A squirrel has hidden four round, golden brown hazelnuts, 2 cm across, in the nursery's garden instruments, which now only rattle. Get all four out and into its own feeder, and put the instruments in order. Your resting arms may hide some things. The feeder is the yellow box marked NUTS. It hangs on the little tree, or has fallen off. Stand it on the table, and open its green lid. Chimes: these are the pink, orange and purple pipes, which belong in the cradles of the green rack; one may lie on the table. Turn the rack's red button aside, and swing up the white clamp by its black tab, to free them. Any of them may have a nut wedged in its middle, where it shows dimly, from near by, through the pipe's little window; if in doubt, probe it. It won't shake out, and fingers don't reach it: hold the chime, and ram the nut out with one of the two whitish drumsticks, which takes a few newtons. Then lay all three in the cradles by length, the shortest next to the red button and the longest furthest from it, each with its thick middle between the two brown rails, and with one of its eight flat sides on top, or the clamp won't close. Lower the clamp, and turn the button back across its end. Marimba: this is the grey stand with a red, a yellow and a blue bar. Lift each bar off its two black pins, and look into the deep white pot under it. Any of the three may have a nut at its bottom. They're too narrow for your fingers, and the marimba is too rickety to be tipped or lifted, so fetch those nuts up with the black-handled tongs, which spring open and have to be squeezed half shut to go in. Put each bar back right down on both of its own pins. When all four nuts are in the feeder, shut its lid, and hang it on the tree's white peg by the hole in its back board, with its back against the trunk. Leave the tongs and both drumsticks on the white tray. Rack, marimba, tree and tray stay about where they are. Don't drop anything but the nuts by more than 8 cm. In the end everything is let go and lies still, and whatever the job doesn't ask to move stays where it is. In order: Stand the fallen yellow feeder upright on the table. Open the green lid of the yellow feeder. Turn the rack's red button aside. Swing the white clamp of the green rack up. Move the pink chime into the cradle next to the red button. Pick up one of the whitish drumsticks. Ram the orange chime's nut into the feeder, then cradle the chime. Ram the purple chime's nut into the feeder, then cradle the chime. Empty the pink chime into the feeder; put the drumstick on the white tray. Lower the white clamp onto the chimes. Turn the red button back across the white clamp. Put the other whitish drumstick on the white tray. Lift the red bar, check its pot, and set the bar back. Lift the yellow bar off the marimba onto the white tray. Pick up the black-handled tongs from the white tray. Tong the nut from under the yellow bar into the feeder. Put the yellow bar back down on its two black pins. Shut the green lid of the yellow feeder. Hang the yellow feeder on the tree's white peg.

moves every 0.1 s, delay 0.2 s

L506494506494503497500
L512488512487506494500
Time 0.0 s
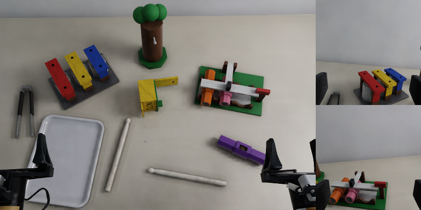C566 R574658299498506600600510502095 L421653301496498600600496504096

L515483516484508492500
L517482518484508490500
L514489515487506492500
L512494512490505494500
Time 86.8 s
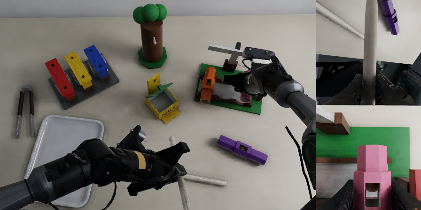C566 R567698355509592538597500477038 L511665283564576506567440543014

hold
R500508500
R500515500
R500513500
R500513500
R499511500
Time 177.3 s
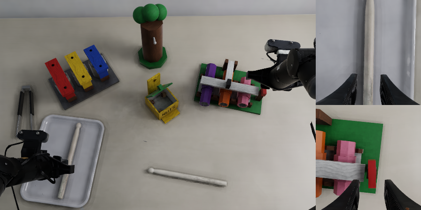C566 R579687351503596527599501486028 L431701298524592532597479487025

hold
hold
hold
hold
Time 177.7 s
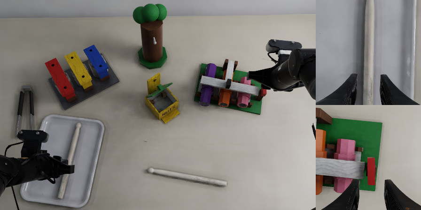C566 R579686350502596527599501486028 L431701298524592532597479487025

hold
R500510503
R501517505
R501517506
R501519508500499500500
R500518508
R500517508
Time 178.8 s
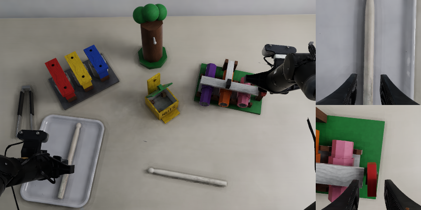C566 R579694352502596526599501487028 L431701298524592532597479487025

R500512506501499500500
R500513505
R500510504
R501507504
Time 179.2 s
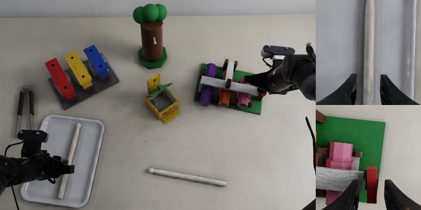C566 R579696352502596527599502488028 L431701298524592532597479487025

R501505504
R500505503
R500504503
R500504503
R500504503
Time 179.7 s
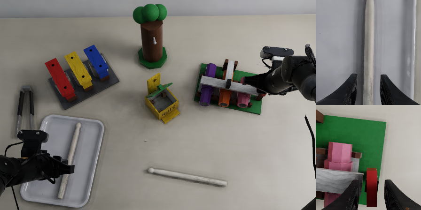C566 R580697353502596527599502488028 L431701298524592532597479487025

R500502502
hold
hold
hold
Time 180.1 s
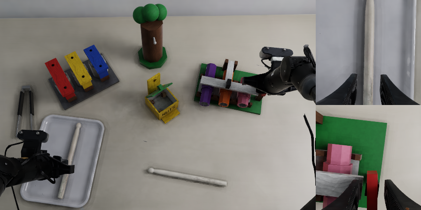C566 R579698353502596527599502488028 L431701298524592532597479487025

R500499501500500500495
R500500501500500500495
R500500501500500500492
R500499501500500500492
R500499501500500500492
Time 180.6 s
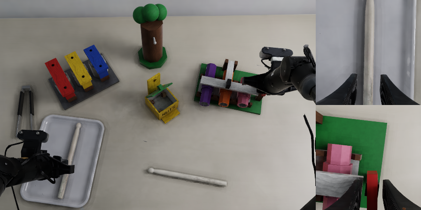C566 R579699353502596527599502488019 L431701298524592532597479487025

R500499501500500500493
R500499500500500500494
R500499500500500500495
R500499500500500500495
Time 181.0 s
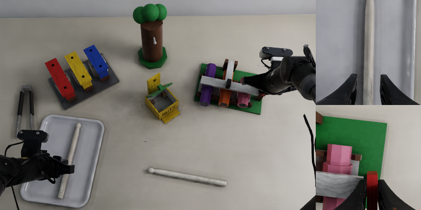C566 R580699353502596527599502488011 L431701298524592532597479487025

R500500500500500500495
R500499500500500500495
R500499500500492498506
R499500500500485497500
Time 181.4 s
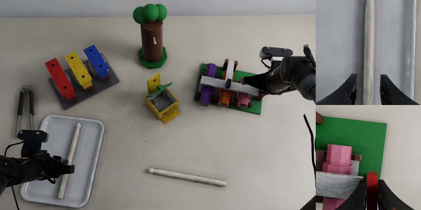C566 R580699353502596527599501489011 L431701298524592532597479487025

R499500500500479496500
R499500500500477496500
R499500500500475496500
R499500499500474495500
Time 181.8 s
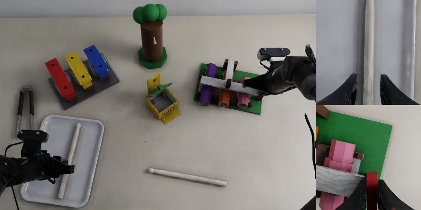C566 R579699353499596527600500504011 L431701298524592532597479487025

R499500499500474495500
R499500499500474495500
R500499499500474495500
R499500499500473494500
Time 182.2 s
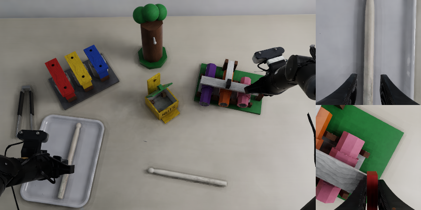C566 R579699353495596526595497530011 L431701298524592532597479487025

R499500499500473494500
R500500499500473494500
R500500499500473495500
R500500499500474495500
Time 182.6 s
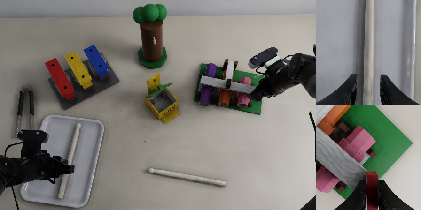C566 R579699353491597524582493557012 L431701298524592532597479487025

R499500499500474495500
R500499499500474494506
R500499499500473494500
R500500499500473494500
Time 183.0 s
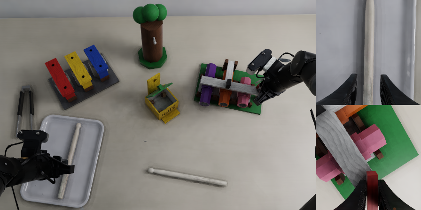C566 R578699353488597522567491574012 L431701298524592532597479487025

R500499499501474495500
R500499499501474495500
R500500499500474495500
R500499499500474495500
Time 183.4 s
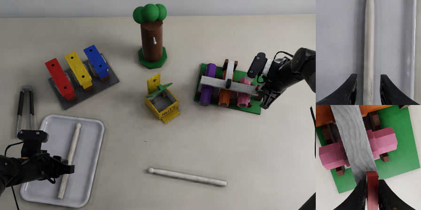C566 R578699353487597519544489589013 L431701298524592532597479487025

R500499499500482497500
R501499499501490498500
R501499500501495499500
hold
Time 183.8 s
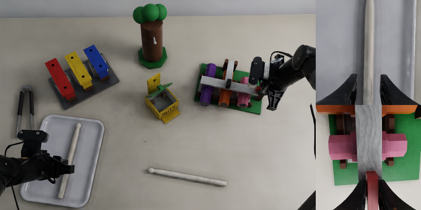C566 R578699352486598515524488596013 L431701298524592532597479487025

hold
hold
R501499500500499499515 L515500500501507502500
R501500500500499499515 L530500498501515503500
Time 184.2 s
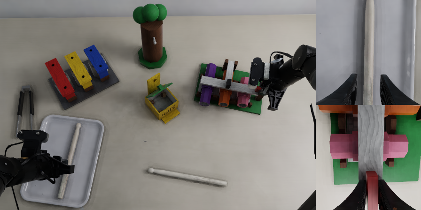C566 R578699352486598515522488597015 L431701297524592531597479486025

R500500500500500499509 L526500498501513503500
R501491498 L528500499501515504500
R502483496 L533499501502517504500
R503476495 L540499501502521505500
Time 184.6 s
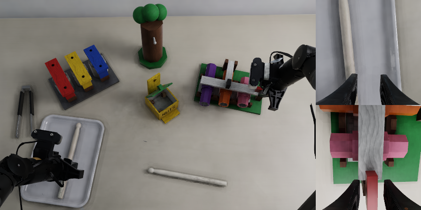C566 R578698353486598516521487597026 L439701296526593527594481472025

R503473493 L542500500501522505500
R503481494 L543501499501522506500
R501490495 L544501499501523505500
R501497496 L544501499502523505500
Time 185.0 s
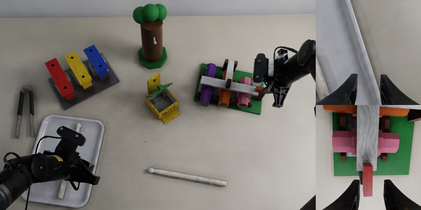C566 R579691352487598517520485597026 L453701295528594521585487449025

R500499496 L544501499502523505500
R500499497 L544501499502523505500
R500499497 L544501499502523505500
R500499497 L544502497501523505500
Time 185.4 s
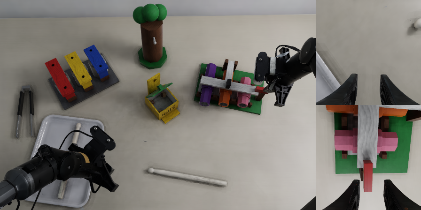C566 R579690352487598517520486597026 L467701294528595515569492428025

R500499498 L544502495500523506500
L543503493500524507500
L543503493500525507500
L542503493501525507500
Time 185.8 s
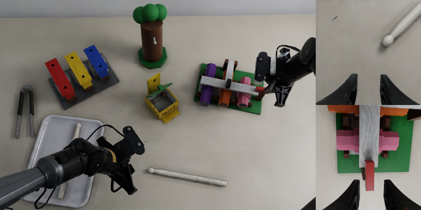C566 R579690351487598516521487597026 L482700294526596510549496413025

L542503493501525506500
L542503493501525506500
L541503493500525507500
L527503494500518506500
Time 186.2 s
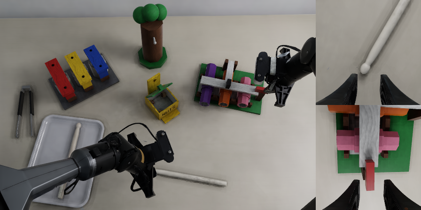C566 R579690351487598516521487597026 L499700293523597504522499402025

L523503494500516505500
L522503494500516505500
L524503495500516505500
L516503495500512504500
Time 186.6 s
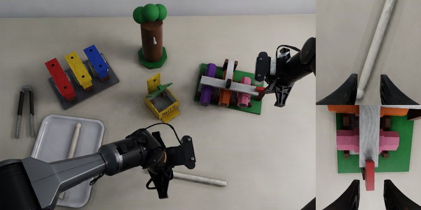C566 R579690351487598516521487597026 L508700292519598501504500400025

L513504495500510503510
L511504495500509503510
L512503495500509503506
L511503495500509503500
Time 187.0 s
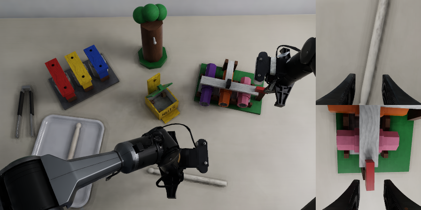C566 R579690351487598516521487597026 L512700292518598500495501400035

L509503496500508503500
L509504496500507503500
L508504496500507503500
L508504496500507503500
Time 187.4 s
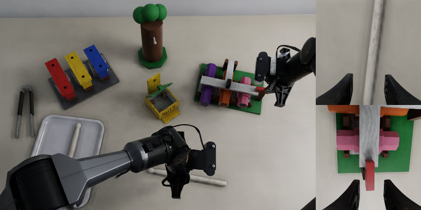C566 R579690351487598516521487597026 L516700291516599499488501401036

L505503496500506502500
L502503496500504502500
L500503496500503502500
L500504496
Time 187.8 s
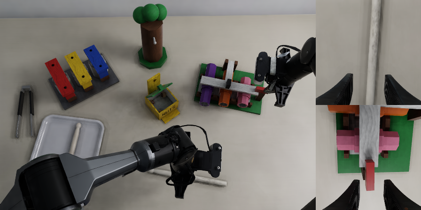C566 R579690351487598516521487597026 L518700291515599499484501401036

L500504496
L500504496
L500503497
L500501498
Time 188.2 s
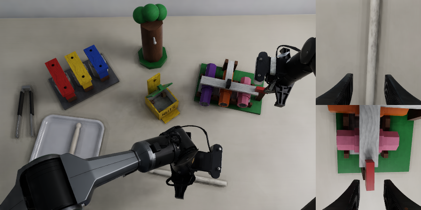C566 R579690351487598516521487597026 L518701290514599498483501401036

hold
hold
hold
L502510500
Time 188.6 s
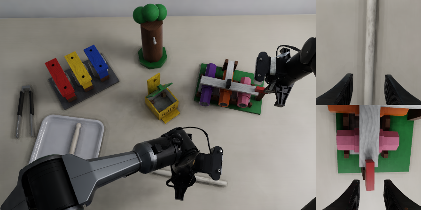C566 R579690351487598516521487597026 L518701290513599498482501402036

L503518500
L503517500
L503517500
L503516499
L503516499
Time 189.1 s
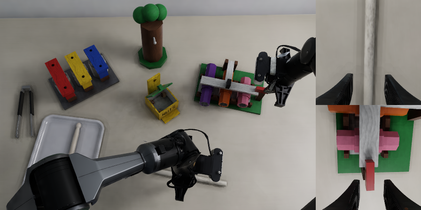C566 R579690351487598516521487597026 L518706290512599498481500402036

L503515498
L502511499
L502509499
L502509499
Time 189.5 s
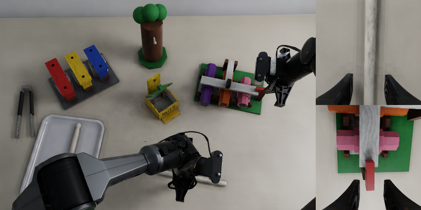C566 R579690351487598516521487597026 L519710290512599498481500402036

L502511498
L502511498
L501508498
L500505499
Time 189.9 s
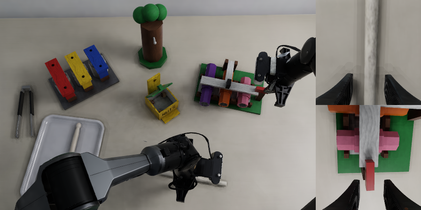C566 R579690351487598516521487597026 L519712290512599498481501402036

L500503499
L500503499
L500503499
L500502499
hold
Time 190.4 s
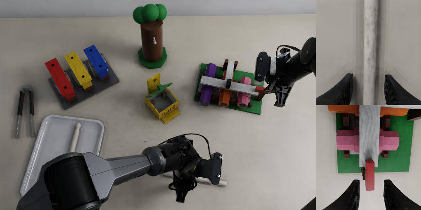C566 R579690351487598516521487597026 L519713290512599498481501402036

hold
hold
hold
hold
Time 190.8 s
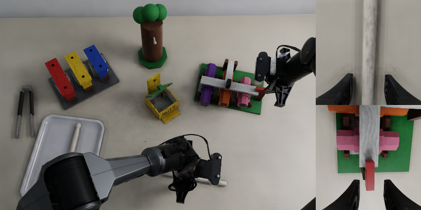C566 R579690351487598516521487597026 L519714289513599498482500402036

L500500500500499500464
L500500500500499500464
L500500500500499500479
L500500500500500500488
